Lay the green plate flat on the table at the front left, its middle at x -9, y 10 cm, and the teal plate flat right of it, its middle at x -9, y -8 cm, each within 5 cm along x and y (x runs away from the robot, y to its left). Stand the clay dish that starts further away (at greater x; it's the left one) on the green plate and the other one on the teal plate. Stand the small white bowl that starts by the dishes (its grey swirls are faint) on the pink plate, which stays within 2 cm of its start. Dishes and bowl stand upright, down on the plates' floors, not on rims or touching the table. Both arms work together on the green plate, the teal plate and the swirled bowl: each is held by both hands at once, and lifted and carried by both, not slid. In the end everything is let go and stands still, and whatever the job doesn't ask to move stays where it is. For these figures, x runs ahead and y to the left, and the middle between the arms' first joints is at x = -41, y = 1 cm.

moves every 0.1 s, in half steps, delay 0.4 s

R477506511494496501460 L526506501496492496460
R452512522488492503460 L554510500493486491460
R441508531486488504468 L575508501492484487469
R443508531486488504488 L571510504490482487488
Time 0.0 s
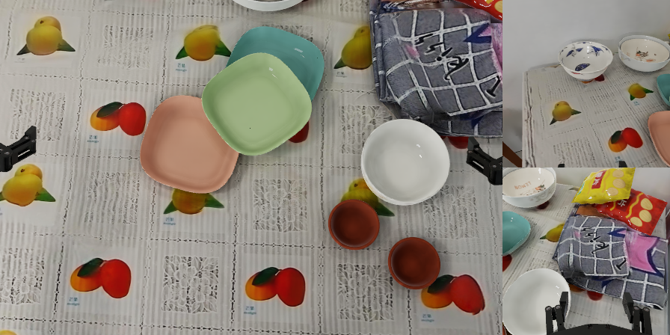C574 R586713323483559579598500522070e584701199 L423713329525561576595500468069e412699206

R445506531486486502500 L573508504496482484500
R466502518492492501500 L547502503501490490500
R491496509 L520500500496496496500
R477506513492494501500 L526504499489488495500e415482512
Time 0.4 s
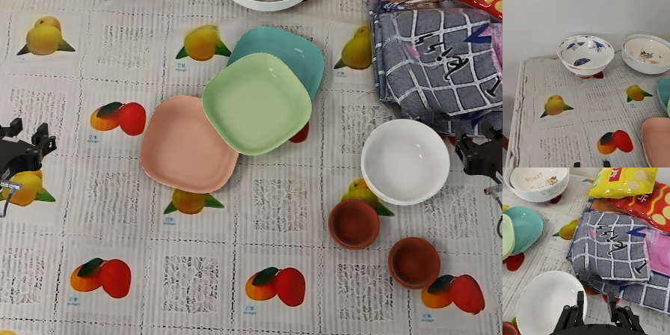C574 R577716327476565572596505527029e586701205 L432716329520564574598493479028e421703208

R452512522484488504500 L554510500485478490500e432488522
R443508531482486504500 L572522494476474487500e481498530
R443506531482486504500 L587530490474470483500e546506535
R451510528480488500500e593410574 L599532488472466481500e598510533
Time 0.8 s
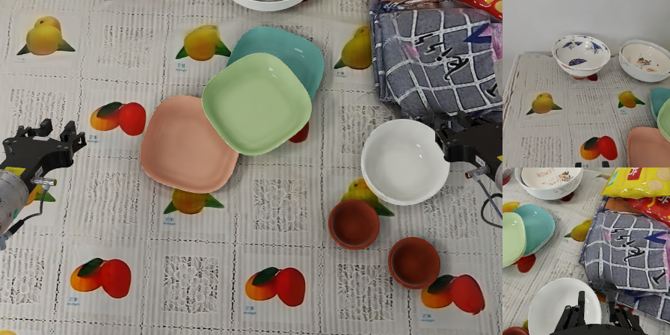C574 R570717330472569567594508532027e588699213 L440716329519563575598487486027e432705209

R453516528476486499500e572410586 L606526492475468479500e628508529
R476512521483490496500e539440562 L578512495486480484500e583502519
R483500526490492497500 L566504500492486485500
R480502514492494501500e502476536 L524506501493490495500e523498509
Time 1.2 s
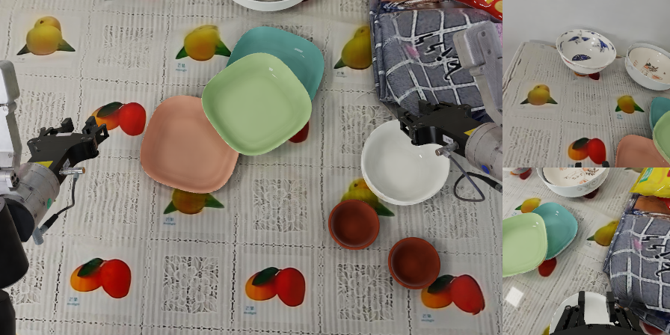C574 R558719335462573556590516540027e594693224 L448718330513568572598480502027e431705212

R493496509e502488518 L522500501e493500509
R504498504e502496502 L496498502e472502505
R479506512492494501500 L524506501495490495500
R477506511492494501500e496480533 L524506501495490495500e511498509
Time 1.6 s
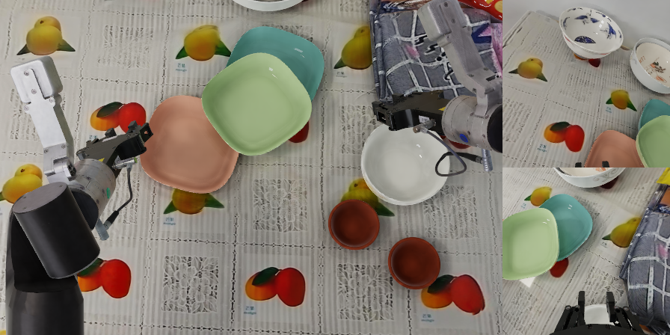C574 R550721339458579544587522544027e602682235 L462721329509574566594471520027e447705216

R491496509e500490514 L522500499e487500508
R479504512492494503500 L524506501496488496500
R479506512492494503500e492482531 L524506501496490496500e506498513
R466502520492492501500 L548506500493490491500e512496519
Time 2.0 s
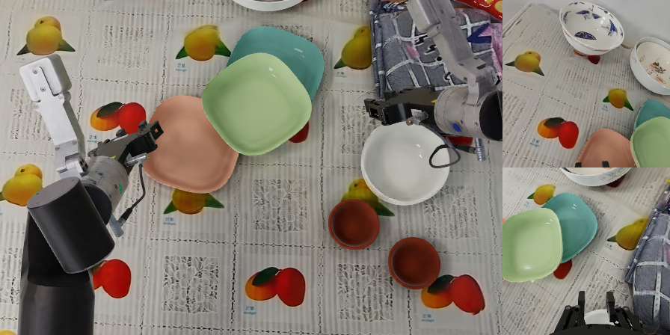C574 R548722340456581540586524546027e602680240 L465722329509576565592469524027e447705217

R477502513494494501500e490480531 L522506501494490497500e498498518
R464502518490492501500 L546506501493488491500
R480504514492496501500e486478534 L525504503495490495500e500498516
R470500518494494501500 L540504499495492493500e500498520
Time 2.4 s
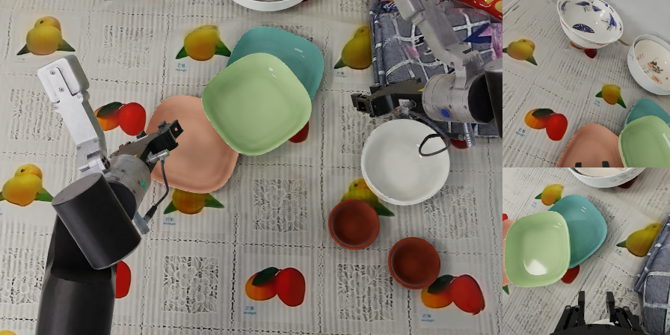C574 R543723342453582534583528548027e600677246 L470723329507577563589466531027e448705219

R470506520492492501500 L532508502493488495500
R476500515494494501500 L530504500496494496500
R493496509 L510500501e497500506
L500500500e488500503
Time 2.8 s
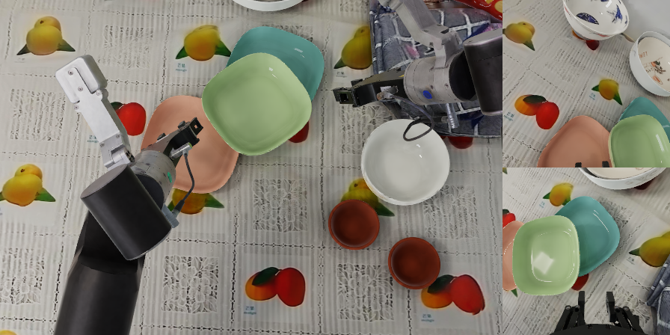C574 R538724344451583527581532550027e597672253 L477724329507580560584463540027e450704223

hold
hold
hold
hold
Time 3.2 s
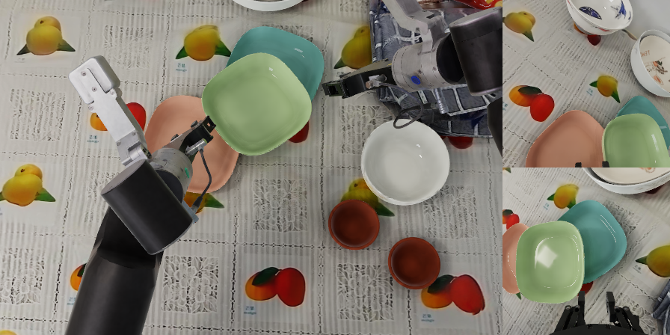C574 R534724347450583523579534551027e594670258 L482725329506581558581462544027e451704225

hold
R490506497498506502500 L509506509500502500500
R481512496496510504500 L518510516
R475514491495508505500 L520510518502502498500e473498525
R485508496 L513504511e461498525
R490504497498502500500 L501504510
R490504499498504502500 L505504509500502500500
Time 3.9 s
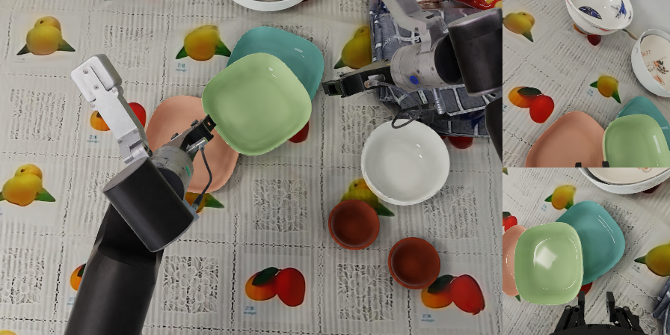C574 R533725347450583524581534548027e593671258 L482726330506581558582463544027e450704226

R490506497498504502500 L507506511
R490506497498504502500e504494500 L509506509502502500500e470496522
R490506497498504502500e506490501 L509506509e465494524
R496506500500504498500 L503506512500504502500
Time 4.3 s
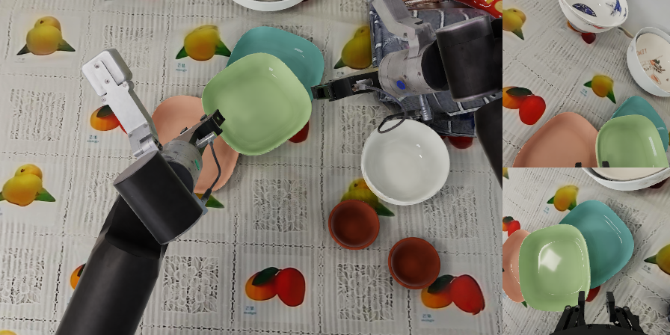C574 R530727346450583523582537544027e592672257 L485727333507581559582462543027e446703230

R496502500500504500500 L505502507
R494500497
Re506490503 Le489498505
Re506488503 Le488498503
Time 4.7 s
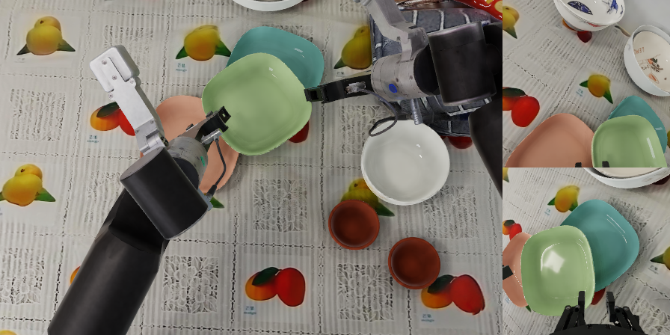C574 R528728346450583524583538541027e592672258 L487728334508581559582461542027e443703233

R504500504
hold
hold
hold
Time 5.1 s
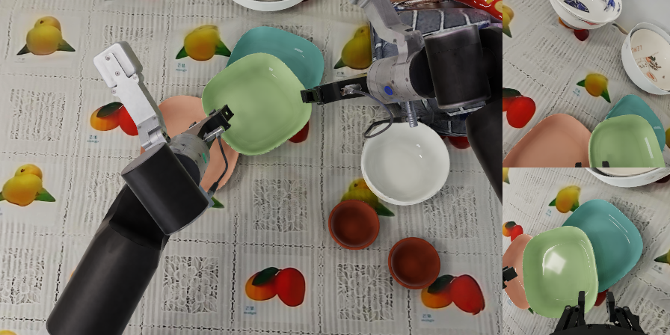C574 R527728345449583524583539540027e592672257 L487728335509581558583461541027e442702234

hold
hold
hold
hold
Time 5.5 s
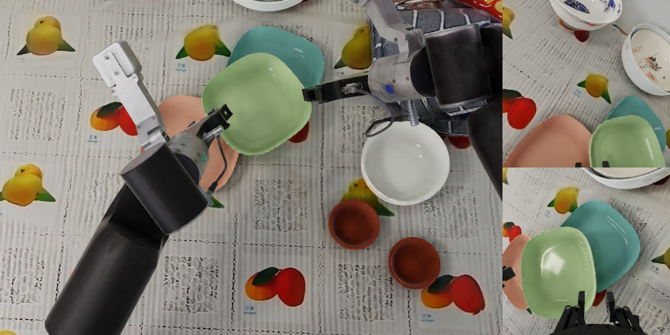C574 R527728345449583524583539540027e593671258 L487728335509581559583461541027e441702235

R493512505 L501512510
R487522508 L502522518
R486518504 L500518514
R488516503e497482512 L499514510e482494514
R489516505e500480514 L501514512e478494517
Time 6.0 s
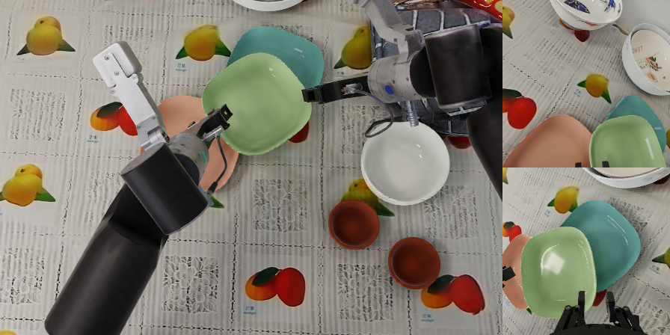C574 R527729346449583524583539540027e593671258 L487729335509581558583461541027e441702235

R497516506 L499514512
R493510505 L503510510
R488510501 L501510510
R490510503 L501508510
